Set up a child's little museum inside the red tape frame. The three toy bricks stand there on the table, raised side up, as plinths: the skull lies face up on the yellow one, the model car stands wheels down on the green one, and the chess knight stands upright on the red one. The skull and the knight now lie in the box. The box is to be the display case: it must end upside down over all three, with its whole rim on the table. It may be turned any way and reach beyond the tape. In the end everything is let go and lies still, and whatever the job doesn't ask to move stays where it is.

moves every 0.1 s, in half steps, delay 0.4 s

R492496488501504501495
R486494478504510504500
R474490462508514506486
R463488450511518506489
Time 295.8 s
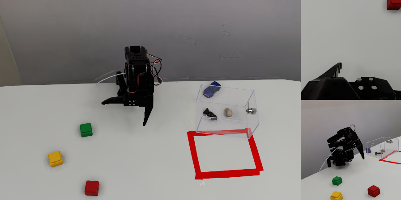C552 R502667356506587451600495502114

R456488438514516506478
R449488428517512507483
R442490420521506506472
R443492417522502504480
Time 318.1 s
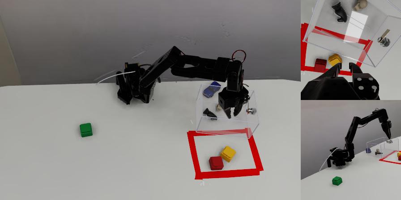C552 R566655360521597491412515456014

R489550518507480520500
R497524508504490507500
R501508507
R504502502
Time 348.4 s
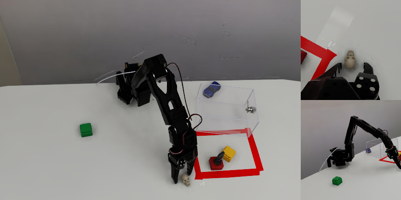C552 R533679324521590463584503555037

R498498494496500498491
R498498494496500498491
R497500497499502499491
hold
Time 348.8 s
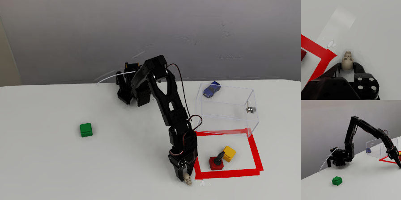C552 R534679323521590463582504557019

hold
hold
hold
hold
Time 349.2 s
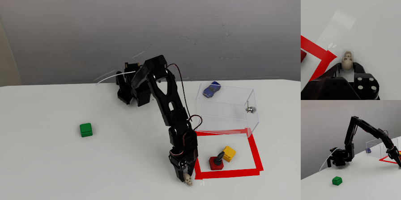C552 R534679323522590462581505558019

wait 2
R501484499
R503470500
R514452509501492501490
R526434511499484501490
R556424530501466504490
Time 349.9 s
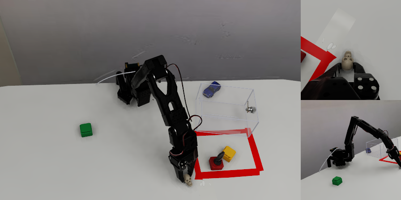C552 R534679323522590461582505558019

R585420550504448510490
R601442563503438513490
R605468570507432517490
R590512565509438522490
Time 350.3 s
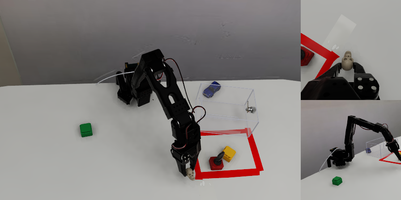C552 R536669325522591465578505562019

R576536550506448519490
R543556531506468516490
R524560518502482506490
R511542509500492503490
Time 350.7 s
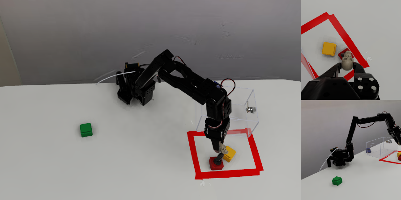C552 R556659336526594478544509589019

R505524509501494501490
R505508509
R504504510
R505502509
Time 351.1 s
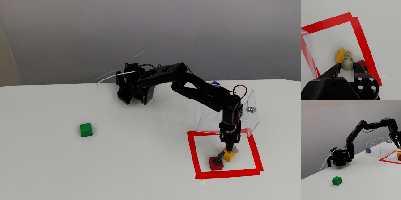C552 R564668340522596485527509596019

R505500509
R505500509
R505500509
R504498504
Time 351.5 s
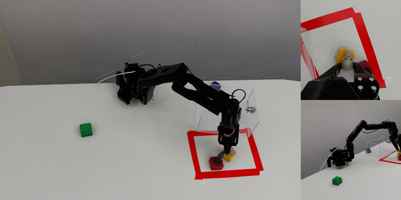C552 R563672340521597486526508596019

hold
hold
hold
hold
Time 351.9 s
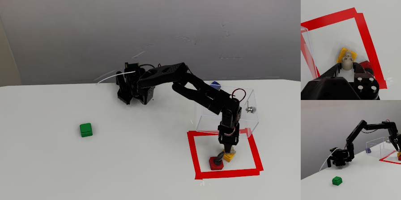C552 R564672341520597486525508597019

R503504500497490500507
R506506500494482500500
R504506502497490500508
R501504501
R500502500499500499514
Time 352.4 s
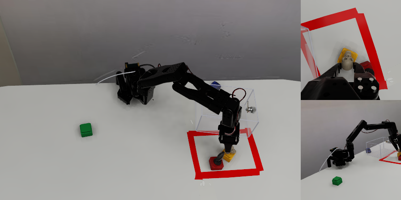C552 R564672341521597486523509597019

hold
R500500500500500500496
R500500500500500500492
R500500500500500500494
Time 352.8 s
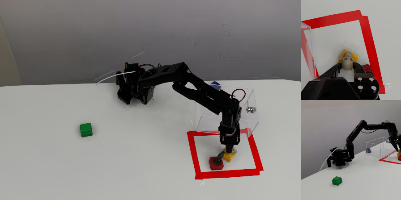C552 R565673342522597486516511598021

hold
hold
hold
R501500501500502500507
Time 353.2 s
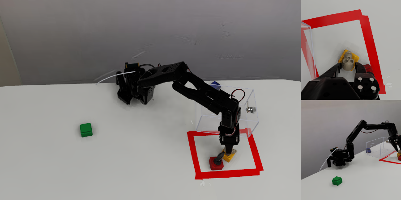C552 R565673342522597486516511598022

R501502504501504499507
R500500503501502499505
hold
hold
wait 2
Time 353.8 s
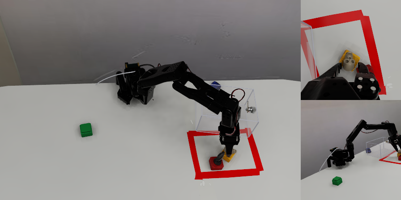C552 R565673342522597486516511598028

R494486502
R491468505501500501500
R487456503494488500500
R480454502489478497500
R476460503478460493500
R474468504468444494500
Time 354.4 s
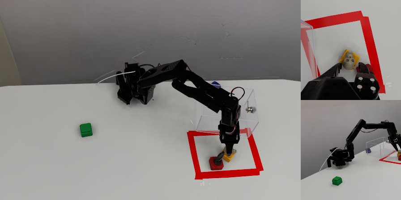C552 R564671342522596486516511598028

R473478505463442495500
R473486500459446493500
R472496498458448497500
R472500498455450500500
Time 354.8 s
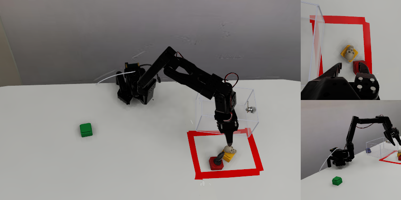C552 R561662345531593480492523597028

R472504498452452503500
R473506497449456505500
R472510498447458507500
R472510498444460509500
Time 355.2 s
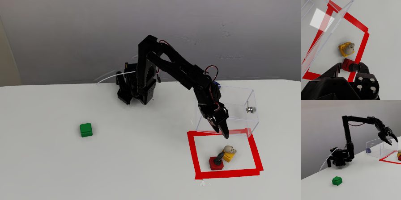C552 R557659346546583469454552572028

R472512498443464514505
R473512500442466516505
R473514500442470519500
R476516497444472521500
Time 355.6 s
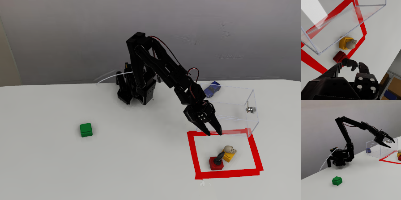C552 R553660347557570457434570525028

R481516493442474522500
R485516492439476525500
R491518490440480526500
R495518486438482526500
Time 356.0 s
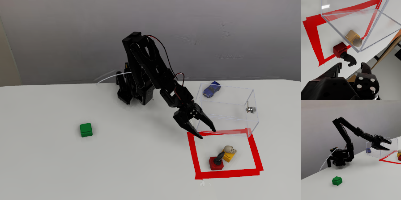C552 R549661347565553446427563473032

R500522479439486528500
R507524472439488528500
R518520466455494521500
R523518463471498515500
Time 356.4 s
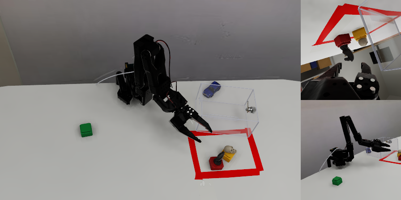C552 R547664346570535438429528436032

R517512471485500508500
R508514482
R501510489
R495506491
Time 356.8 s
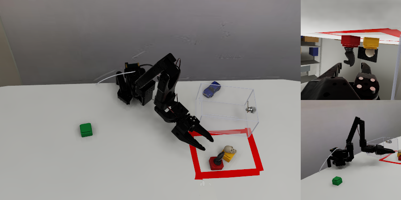C552 R551667341572521433434489426032

R493506493
R495506494
R495506494
R493506493
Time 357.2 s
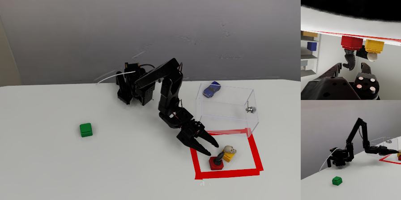C552 R553668339572519433435485426032

R496504496
hold
hold
hold
R513504494501498501500
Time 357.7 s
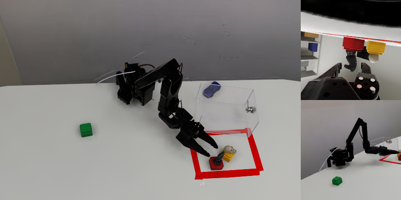C552 R553669338571519432434485426032

R528508486
R529506485500496500500
R526506490
R516500497499496499476
R507498502499498499476
R504500504500498500485
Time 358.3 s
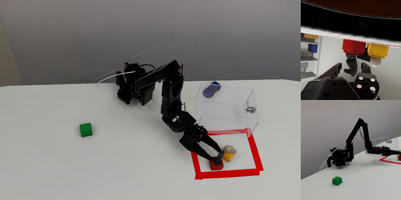C552 R555670336571521432434485426032

R504498504500498500491
R504500504500498500491
R504500504500498500491
R504500504
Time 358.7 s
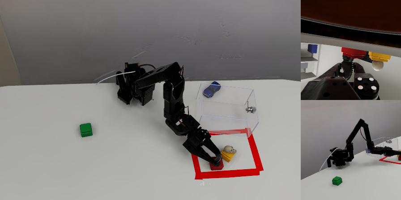C552 R557670334571521432434485426019

R503500503
R503498503
hold
R501492501
R497486500
R504492507494492521490
R510498515488484540490
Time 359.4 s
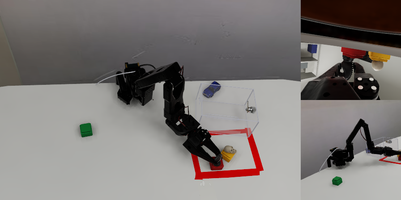C552 R557670334571521433434485426019

R508498509490488522490
R503502500
hold
hold
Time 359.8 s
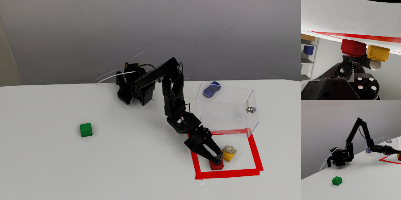C552 R558670335571528435440475424019

hold
hold
hold
R496500496503504495506
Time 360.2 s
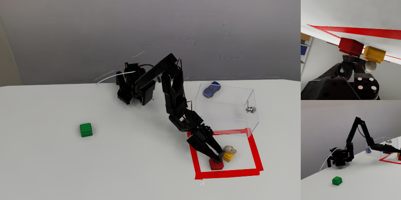C552 R559670336571532437444470422019

R492502491505508490500
R493502493503506495500
R499502496
R497502497500502497508
R497502497
R497502497501502499514
